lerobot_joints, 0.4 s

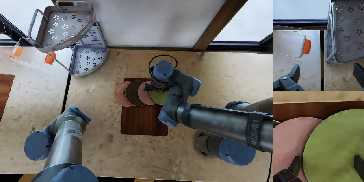R joints -27 -99 -134 -40 89 64, 300 -111 16, 0 -4 -100, -3 -100 4, 88. L joints -45 -54 -109 -86 71 41, 371 468 429, 46 1 -89, 1 -100 -1, 88. Camera 79 0 758, 29 1 -96, 2 -100 -1
{"right_j1.pos": -27.1, "right_j2.pos": -99.1, "right_j3.pos": -133.6, "right_j4.pos": -39.6, "right_j5.pos": 88.8, "right_j6.pos": 64.3, "right_grip.pos": 100, "left_j1.pos": -44.8, "left_j2.pos": -53.8, "left_j3.pos": -109.5, "left_j4.pos": -85.7, "left_j5.pos": 71.5, "left_j6.pos": 40.6, "left_grip.pos": 100}

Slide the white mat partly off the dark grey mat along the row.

{"right_j1.pos": -27.8, "right_j2.pos": -98.0, "right_j3.pos": -135.0, "right_j4.pos": -39.2, "right_j5.pos": 88.8, "right_j6.pos": 63.6, "right_grip.pos": 100, "left_j1.pos": -44.8, "left_j2.pos": -53.8, "left_j3.pos": -109.5, "left_j4.pos": -85.7, "left_j5.pos": 71.5, "left_j6.pos": 40.6, "left_grip.pos": 100}
